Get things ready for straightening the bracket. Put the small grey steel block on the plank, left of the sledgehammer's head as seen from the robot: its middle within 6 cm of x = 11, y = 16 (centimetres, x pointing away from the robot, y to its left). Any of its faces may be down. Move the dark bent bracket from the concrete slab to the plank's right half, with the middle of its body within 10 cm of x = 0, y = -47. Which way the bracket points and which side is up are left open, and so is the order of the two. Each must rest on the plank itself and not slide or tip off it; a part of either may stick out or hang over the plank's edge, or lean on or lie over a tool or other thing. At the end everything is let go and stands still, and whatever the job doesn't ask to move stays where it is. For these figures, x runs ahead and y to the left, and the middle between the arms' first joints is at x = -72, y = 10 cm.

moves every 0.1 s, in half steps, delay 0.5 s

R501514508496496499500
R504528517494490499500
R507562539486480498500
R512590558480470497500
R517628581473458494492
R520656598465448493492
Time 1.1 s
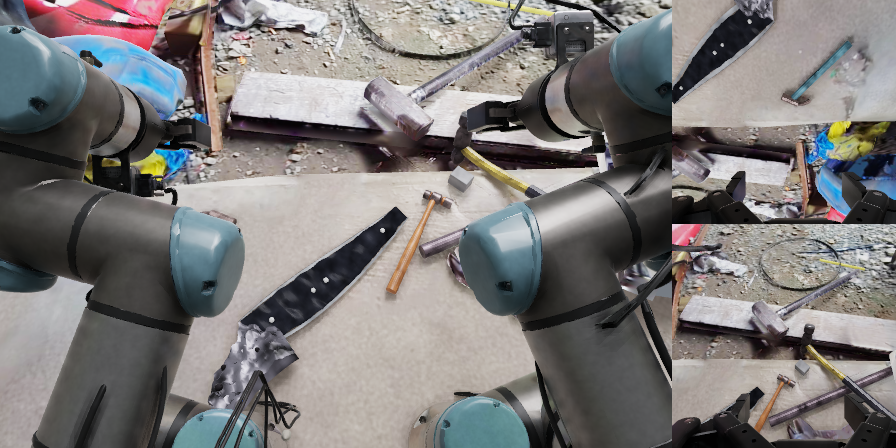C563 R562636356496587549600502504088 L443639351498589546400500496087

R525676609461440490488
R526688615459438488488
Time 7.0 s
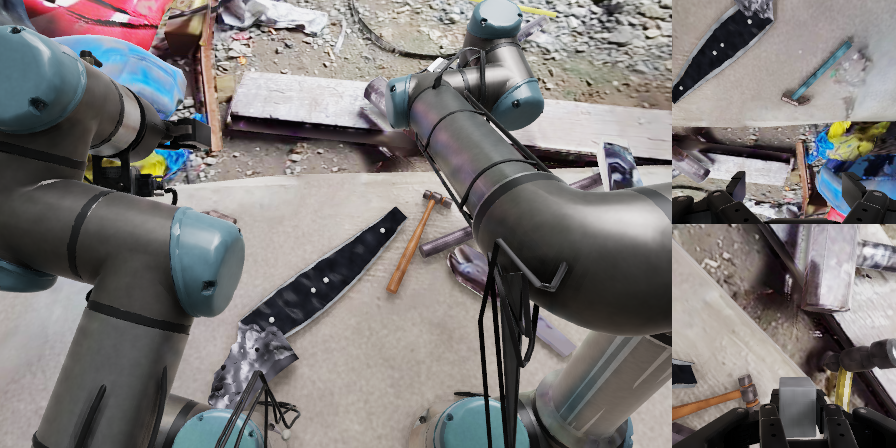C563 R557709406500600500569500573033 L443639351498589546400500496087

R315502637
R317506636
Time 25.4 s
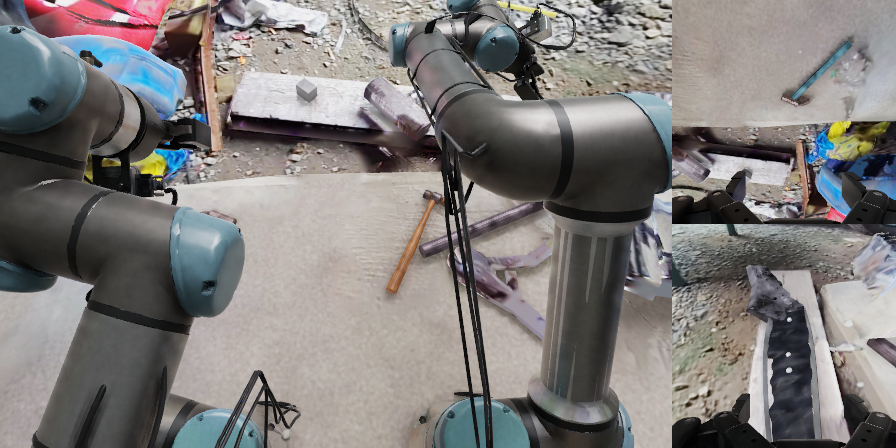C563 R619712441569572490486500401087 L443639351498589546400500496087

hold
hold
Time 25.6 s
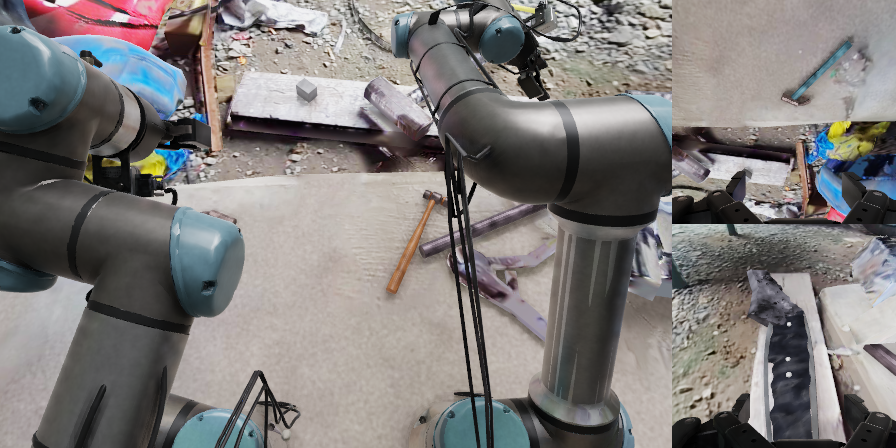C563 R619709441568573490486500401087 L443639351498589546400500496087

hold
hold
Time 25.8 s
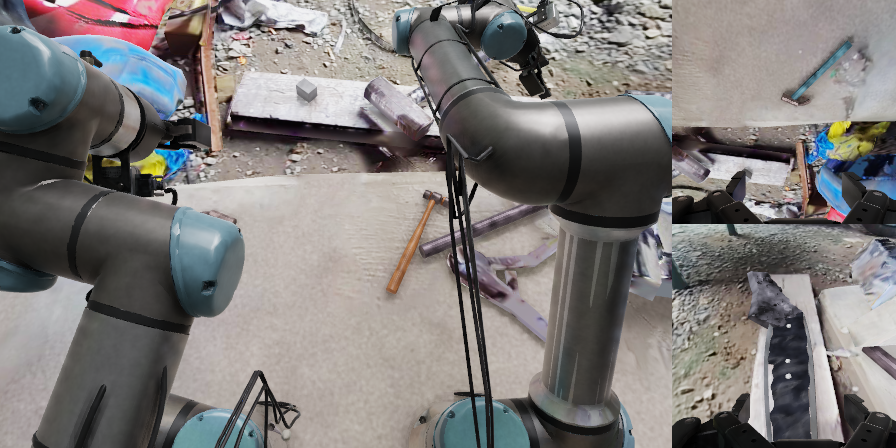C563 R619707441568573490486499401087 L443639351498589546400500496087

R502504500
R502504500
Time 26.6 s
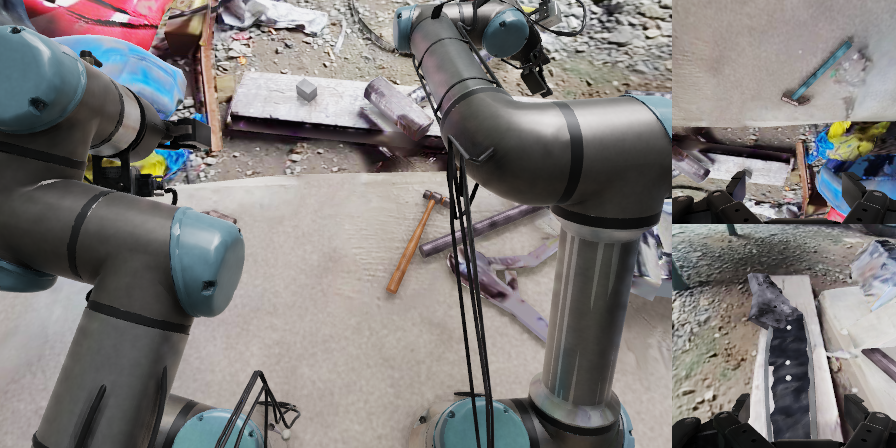C563 R619706441568573490486500401087 L443639351498589546400500496087

hold
hold
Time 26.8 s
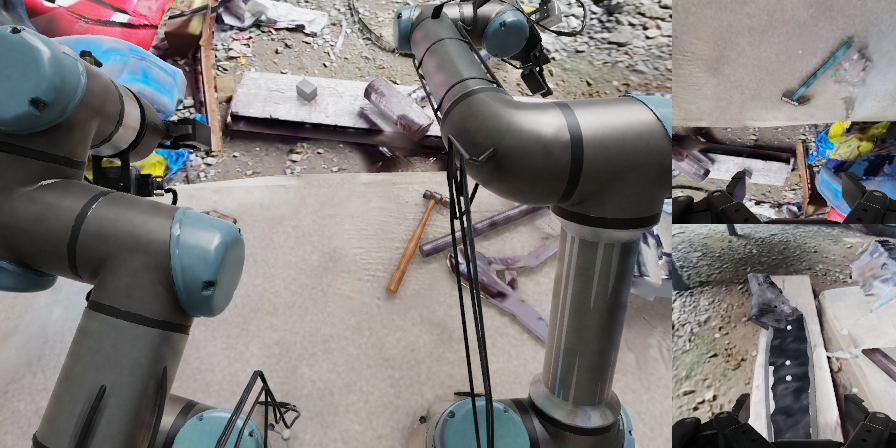C563 R619707441568573490486500401087 L443639351498589546400500496087

hold
hold
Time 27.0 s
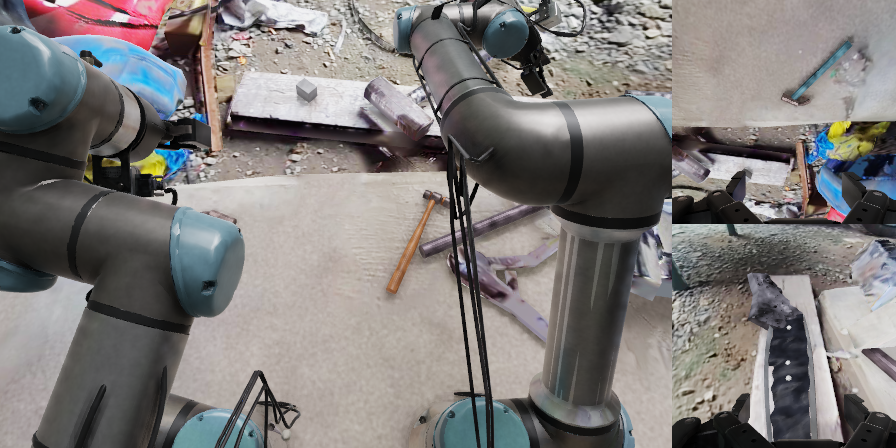C563 R619707441568573490486500401087 L443639351498589546400500496087

done
